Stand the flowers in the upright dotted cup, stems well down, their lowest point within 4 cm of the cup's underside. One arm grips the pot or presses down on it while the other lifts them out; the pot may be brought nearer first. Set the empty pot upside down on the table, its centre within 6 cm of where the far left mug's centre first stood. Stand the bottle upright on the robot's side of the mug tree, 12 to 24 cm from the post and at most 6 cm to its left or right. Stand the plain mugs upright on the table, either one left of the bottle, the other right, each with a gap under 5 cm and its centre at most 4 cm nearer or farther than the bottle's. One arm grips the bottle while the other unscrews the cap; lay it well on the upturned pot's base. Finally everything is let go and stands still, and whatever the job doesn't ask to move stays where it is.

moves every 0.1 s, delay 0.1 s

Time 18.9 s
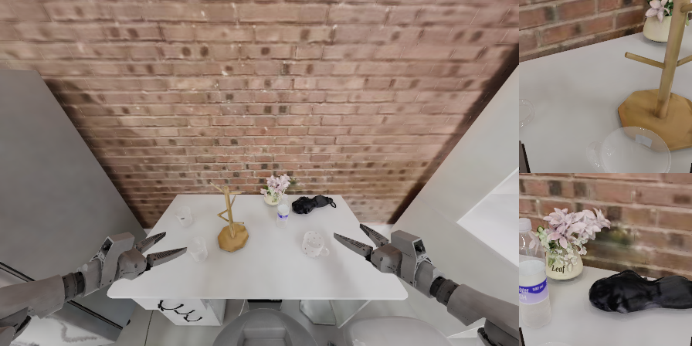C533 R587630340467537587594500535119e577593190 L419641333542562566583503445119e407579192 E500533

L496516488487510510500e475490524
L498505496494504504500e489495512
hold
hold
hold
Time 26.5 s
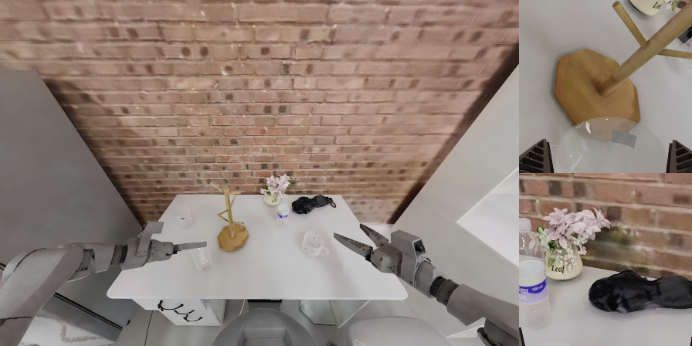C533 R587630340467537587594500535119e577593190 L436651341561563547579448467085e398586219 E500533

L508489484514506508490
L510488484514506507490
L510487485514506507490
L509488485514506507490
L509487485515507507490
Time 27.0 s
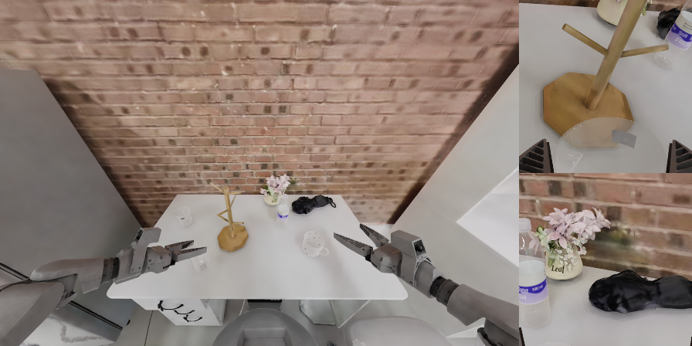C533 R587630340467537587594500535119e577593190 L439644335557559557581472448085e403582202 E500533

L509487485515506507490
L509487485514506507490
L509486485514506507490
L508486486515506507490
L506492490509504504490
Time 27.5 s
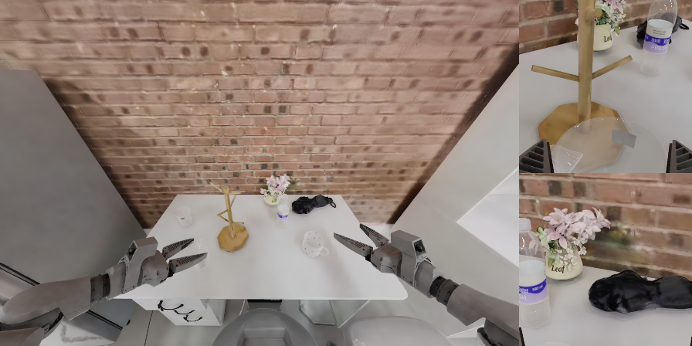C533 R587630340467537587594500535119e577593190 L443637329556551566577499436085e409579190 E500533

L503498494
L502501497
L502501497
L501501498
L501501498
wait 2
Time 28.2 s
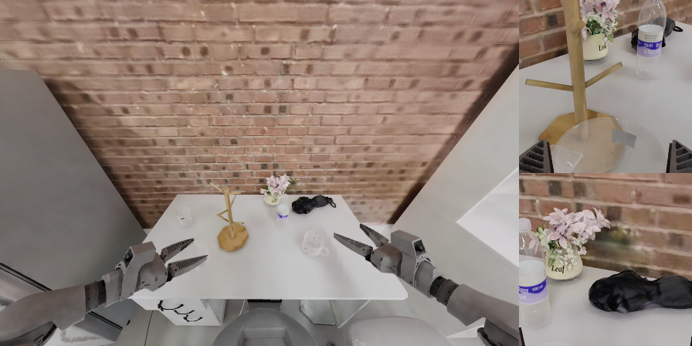C533 R587630340467537587594500535119e577593190 L444635327556548567575504434085e412578187 E500533

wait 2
L506505499e502503500
L521517498499502500490e508510502
L541529497498504500490e516520506
L560532499499506499490e523528510
L574529500500508498490e528532513
L580522501501509498490e530531515
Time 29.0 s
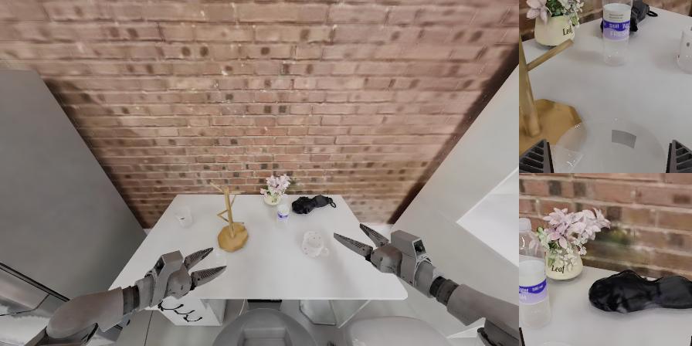C533 R587630340467537587594500535119e577593190 L465649325562551560569501428085e418586189 E500533

L579512503503509499490e530528515
L565504505504507499490e525521513
L540498505503504499490e516513509
L515497505e507506505
L502497505
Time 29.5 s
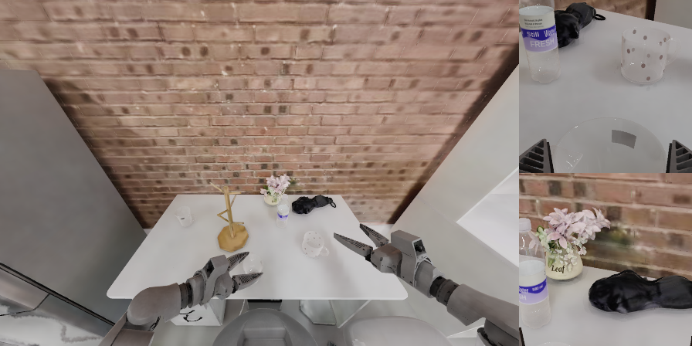C533 R587630340467537587594500535119e577593190 L497655324570549553559502420085e429596195 E500533

L499497504
L499497504
L499498504
L499498504
L499498503
hold
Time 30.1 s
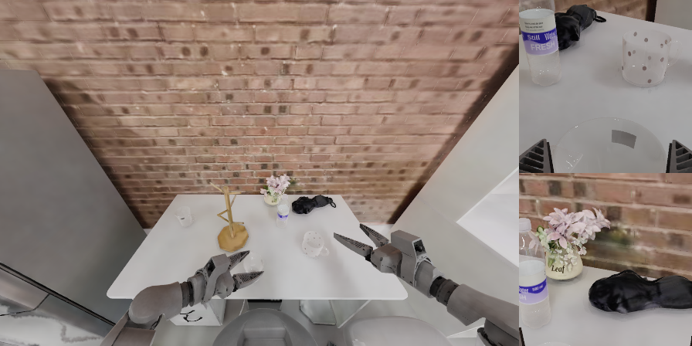C533 R587630340467537587594500535119e577593190 L497655325570548553560503420085e429596196 E500533

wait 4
L500504500
L500508500
L501508499
L501506499
L501503499500501500533
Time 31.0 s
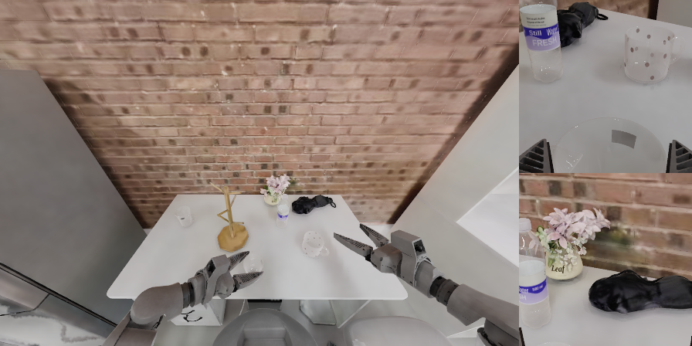C533 R587630340467537587594500535119e577593190 L496657325569548554560503420085e429597196 E500533

L501502499500500500533
L501502499499500500530
L501502498499500500507
L501502498
L501501498
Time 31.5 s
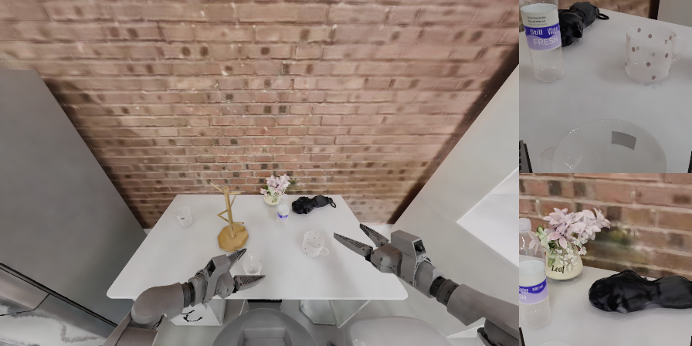C533 R587630340467537587594500535119e577593190 L496657326569548554560503420116e429597196 E500533

L500501498
L500491498
L500481498
L488472492
L478468485
L475466481
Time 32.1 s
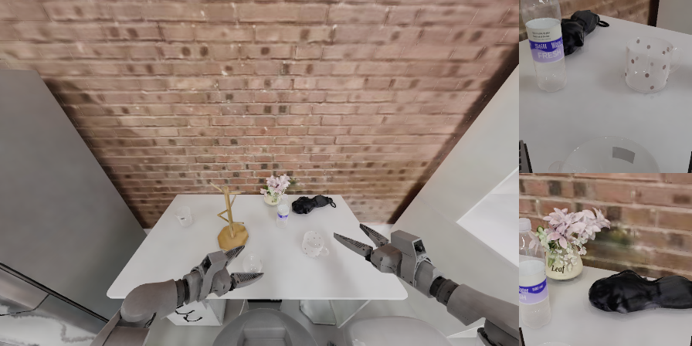C533 R587630340467537587594500535119e577593190 L493649324569548554560503420116e428594193 E500533

L475466480e481475480
L476466480e478472481
L475468479
L487482486
L498496493e494493496
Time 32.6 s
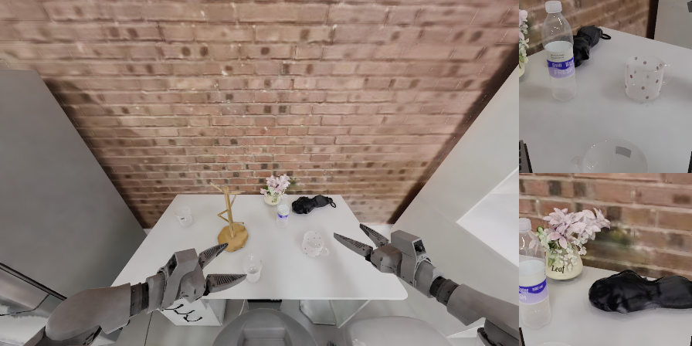C533 R587630340467537587594500535119e577593190 L481632316569548554560503420116e422584184 E500533

L501500498e495496500
hold
hold
hold
L493505507499499500500e495502505
L474520526496495501500e485510521
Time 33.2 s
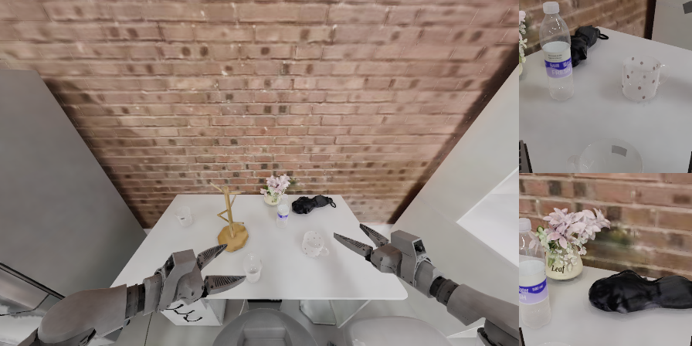C533 R587630340467537587594500535119e577593190 L480632315569549553560502420116e420583185 E500533

L446536554493488504500e472517541
L416544578491482506500e462518560
L387539594490478509500e456512575
L365524600490474511500e455502582
L413504564495484507500e473498552
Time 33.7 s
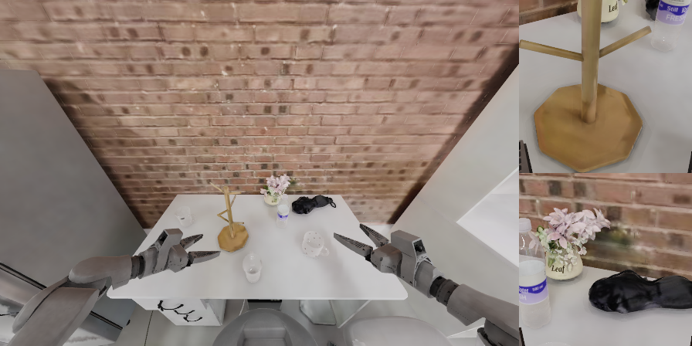C533 R587630340467537587594500535119e577593190 L441651346548563561580496440116e405587207 E500533

L411490557496484507500e476490547
L390484558495478507500e474482552
L385472555496477507500e475478549
L427473533498485504500e485483531
L469483515500494502500e493492513
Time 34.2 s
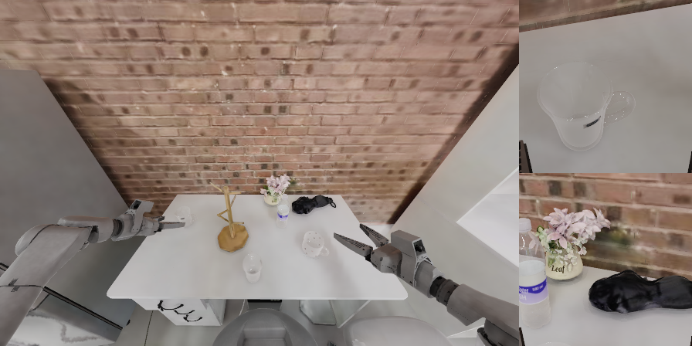C533 R587630340467537587594500535119e577593190 L392648371519573565596501471116e392582231 E500533

L492493505
L498497502
L499497502
L500497501
L500497501
L500497501
L500498501
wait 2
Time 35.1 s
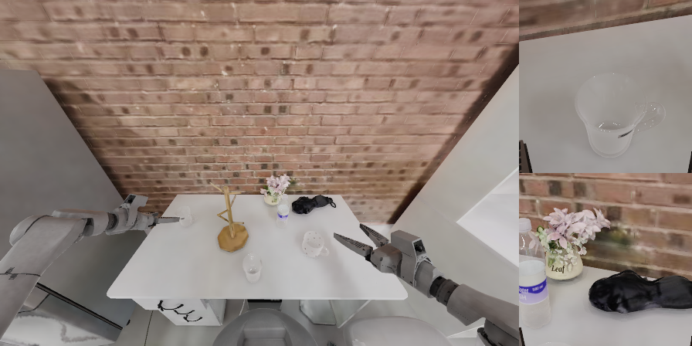C533 R587630340467537587594500535118e577595193 L387645374516573566596502474116e391580234 E500533

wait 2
R491505506499499501500e500505506
R468516522498496502500e496517522
R440526543497492502500e490530542
R421523557498490501500e487536557
R415512561499489498500e486532562
R428501553500490496500e489524556
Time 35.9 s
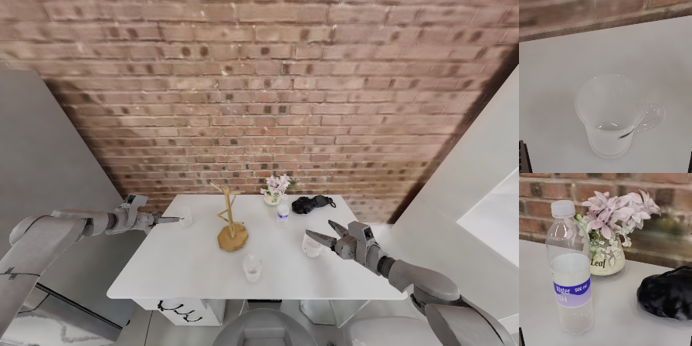C533 R559642355456541580589504546118e573603205 L387645374516573566596502474116e391580234 E500533

R455495537501494497500e493514539
R483495518501498499500e497506518
R499498506
R501500502
hold
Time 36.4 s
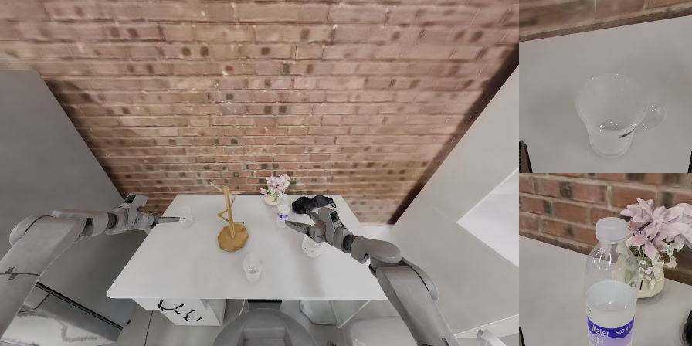C533 R543641366452542577585502553118e570609219 L387645374516573566596502474116e391580234 E500533

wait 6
R498504508e499501505
R490514527501503501500e494505519
R480523547501506501500e488508533
R472524557501507500500e486508542
R473518553501506499500e487505542
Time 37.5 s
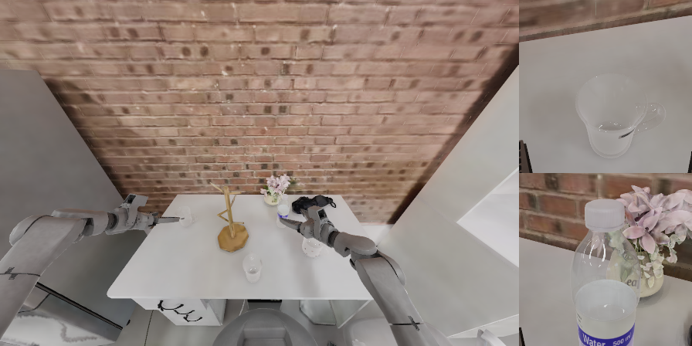C533 R537650378456542579588502548118e567611227 L387645374516573566596502474116e391580234 E500533

R481509538502504499500e491503530
R492500518e496501514
R497496506
R498496502
R498497501
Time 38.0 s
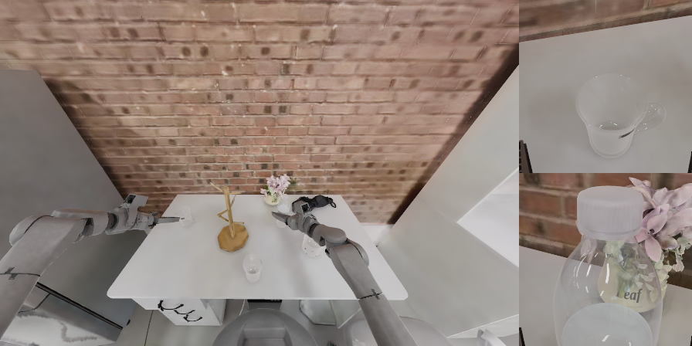C533 R531655390461542582590500543118e563612237 L387645374516573566596502474116e391580234 E500533

R498497500
R498497501
R498498500
R499498500
hold
hold
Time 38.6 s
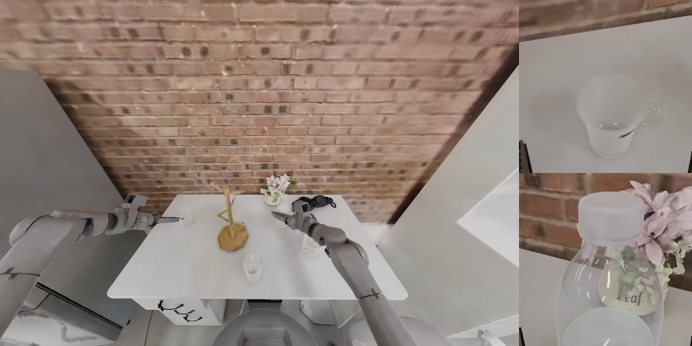C533 R530654390460542582590500544118e563612237 L387645374516573566596502474116e391580234 E500533

hold
R500500500500500500460
R500500500500500500460
R500500500500500500460
R500500500500500500460
R500500500500500500460
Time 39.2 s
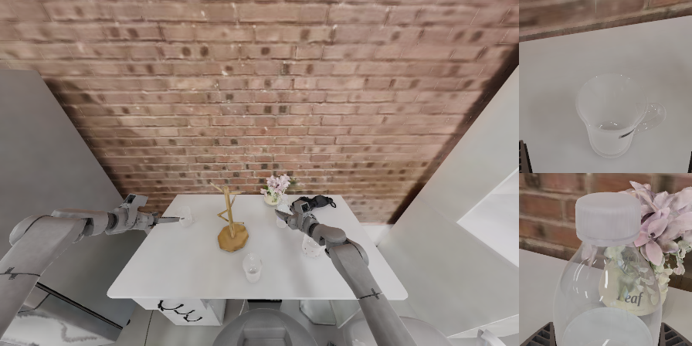C533 R530654390460542582590501544071e563612237 L387645374516573566596502474116e391580234 E500533

R500500500500500500460
R500500500500500500460
R500500500500500500460
R500492500
R500484500
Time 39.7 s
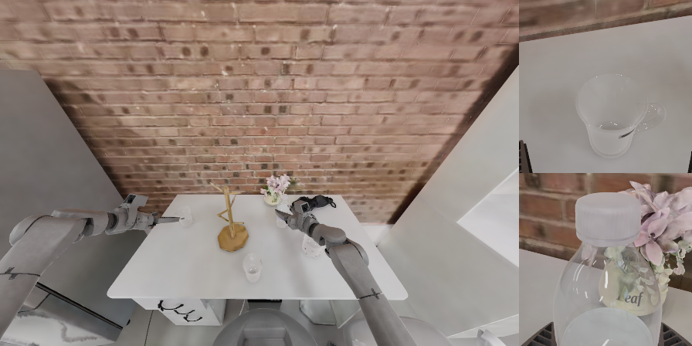C533 R530654390460542582590501543070e563612237 L387645374516573566596502474116e391580234 E500533

R500470500
R501461500
R500457490
R498461478
R497466469
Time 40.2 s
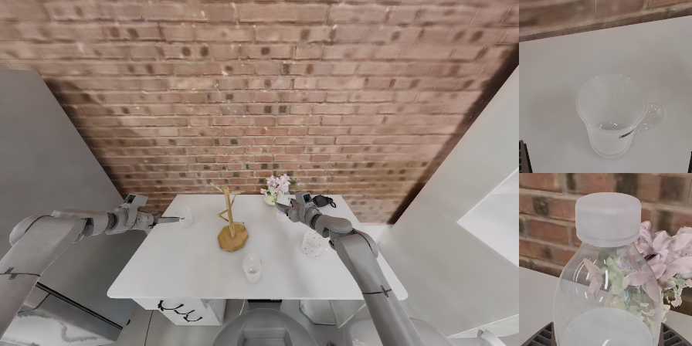C533 R529637387460541582590501544070e564612237 L387645374516573566596502474116e391580234 E500533

R497469468
R497469468
R496468468
R499482480
R501495493
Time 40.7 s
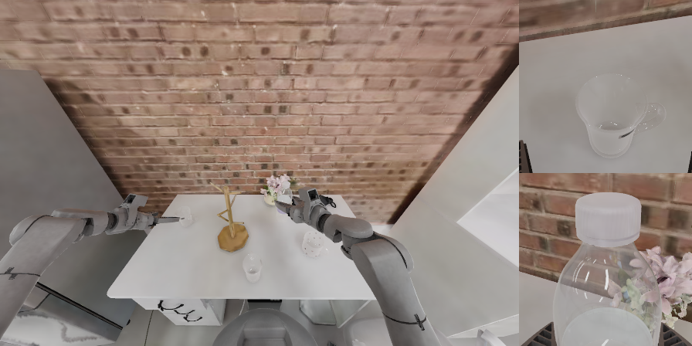C533 R526620372459541582590501544070e564612229 L387645374516573566596502474116e391580234 E500533

R503503499
R503501499
R503501500
R503501500
R502501500
hold
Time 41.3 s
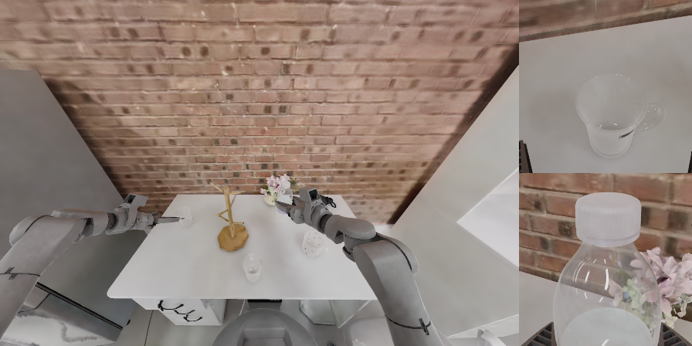C533 R527620372460541582590501544070e564611228 L387645374516573566596502474116e391580234 E500533

hold
R485499492500496500490e504500498
R446496471501485499490e513498490
R402495437502472498490e524496482
R381496404502463499490e534493475
R389501384500462500490e537490475
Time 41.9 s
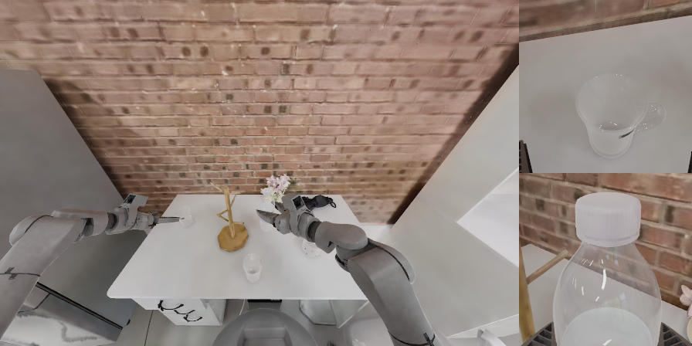C533 R500619353440541568575499566070e570610224 L387645374516573566596502474116e391580234 E500533

R415503387498468500490e533489479
R451502420498479500490e522492486
R482500466499491500490e510496494
R496499493
R499499499
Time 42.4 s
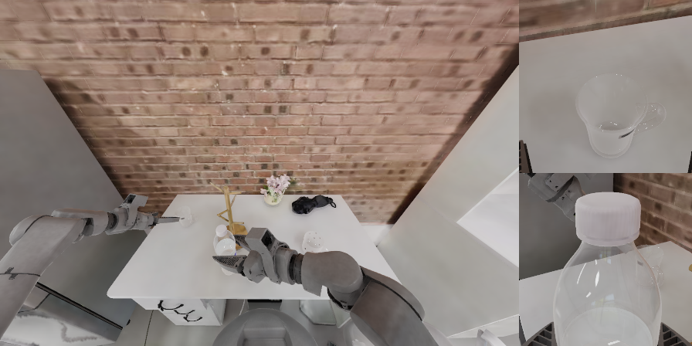C533 R472620315418542540544501590069e581607216 L386645374516573566596502474116e391580234 E500533

hold
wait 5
R498505503e500500499
R495523510e500500499
R493545516e499500499
R493560516e499500498
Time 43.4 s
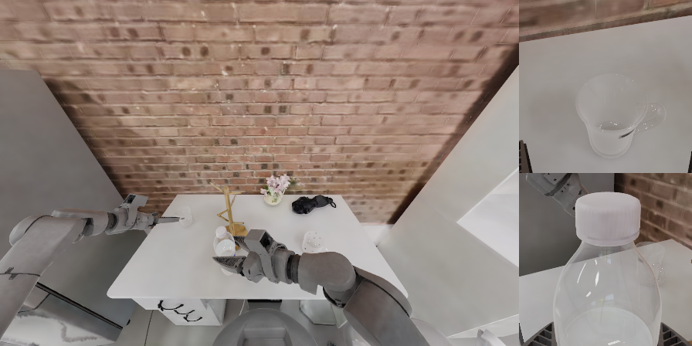C533 R471626317418542539544501590069e581607216 L386645374516573566596502474116e391580234 E500533

R494564511e499500498
R497556505e499500498
R499537502e499500499
R498514500e499500499
R497501499
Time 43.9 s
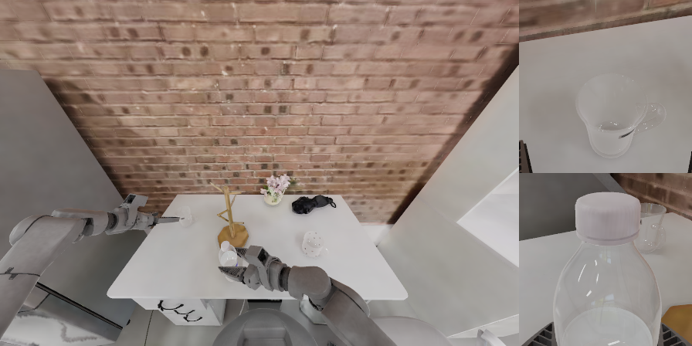C533 R469651322418543539544501590069e581607216 L386645374516573566596502474116e391580234 E500533

R498498500
R498499500
R498499500
hold
hold
hold
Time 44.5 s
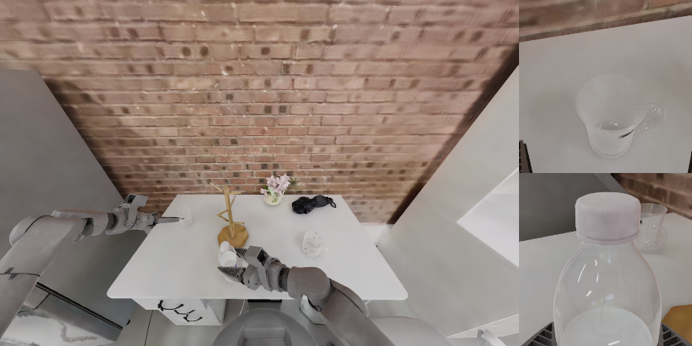C533 R469651322418542539544501590069e580607216 L386645374516573566596502474116e391580234 E500533

hold
R500503500
R500506500
R500506500
R500504500
R500502500500500500537
R500500500500500500537
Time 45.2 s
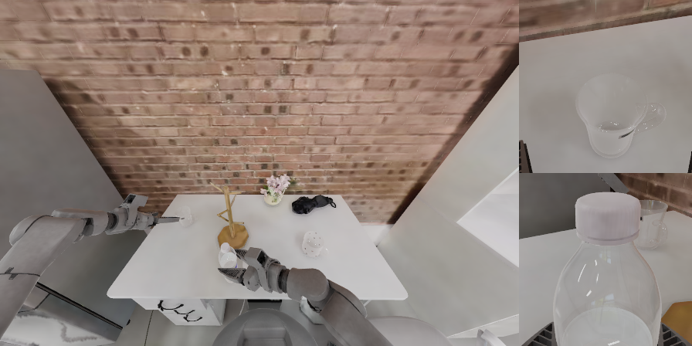C533 R469654322418542539544501590073e580607216 L386645374516573566596502474116e391580234 E500533

R500500500500500500532
R501501499500500500507
hold
hold
R501502499
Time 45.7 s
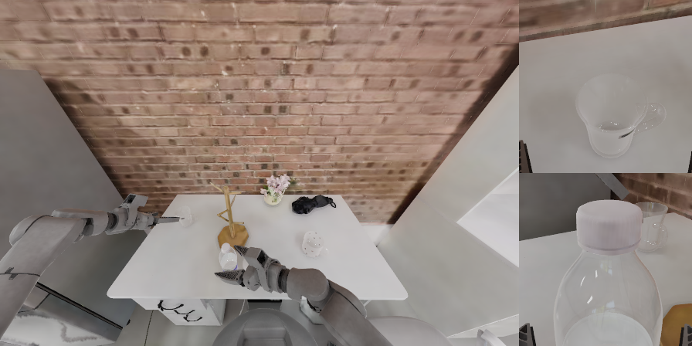C533 R469653322418542539544501590104e581606215 L386645374516573566596502474116e391580234 E500533

R514485492
R526469485
R532463480
R532464477
R531464477499500499516
R530464476499499499516
